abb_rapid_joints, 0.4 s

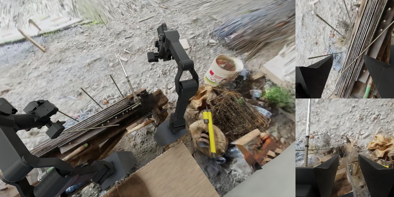R joints -18 107 104 -66 2 3, 407 -367 192, 32 -14 -94, -37 -93 1, 39. L joints 21 94 94 -79 19 91, 325 299 216, 28 -24 -93, -92 -34 -19, 65. Camera -26 -4 747, 37 -23 -90, -51 -86 1
T_ROB_R: MoveAbsJ [-17.7,107.4,103.7,-66.2,2.0,3.3], vmax, fine, tool0;
T_ROB_R: g_MoveTo 38.9;
T_ROB_L: MoveAbsJ [21.2,94.1,94.0,-79.2,18.8,91.4], vmax, fine, tool0;
T_ROB_L: g_MoveTo 64.6;

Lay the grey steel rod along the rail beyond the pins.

T_ROB_R: MoveAbsJ [-27.1,108.4,109.4,-68.9,-0.2,-2.3], vmax, fine, tool0;
T_ROB_R: g_MoveTo 39.2;
T_ROB_L: MoveAbsJ [19.6,101.9,98.4,-84.8,6.7,119.1], vmax, fine, tool0;
T_ROB_L: g_MoveTo 55.1;
